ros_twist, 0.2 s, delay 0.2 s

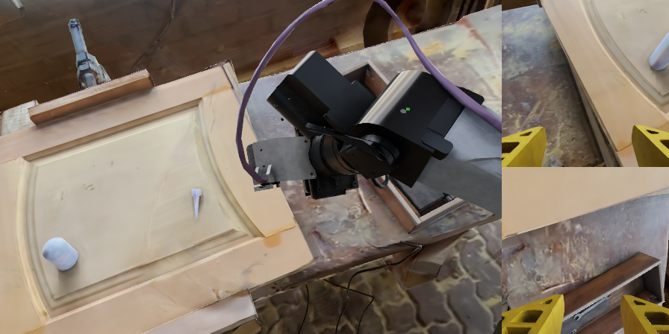R 339 -263 213, 44 3 -90, 89 -16 43, 38. L 294 306 205, 69 -33 -64, -38 -92 7, 59. Camera 102 -116 703, 46 -11 -88, -33 -94 -6

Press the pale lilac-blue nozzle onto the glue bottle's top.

right_twist: {linear: {x: 0.034, y: 0.103, z: -0.036}, angular: {x: -0.30, y: -0.02, z: 0.61}}
right_gripper: {position: 0.038}
left_twist: {linear: {x: 0.012, y: -0.084, z: -0.039}, angular: {x: -0.07, y: -0.24, z: -0.16}}
left_gripper: {position: 0.059}
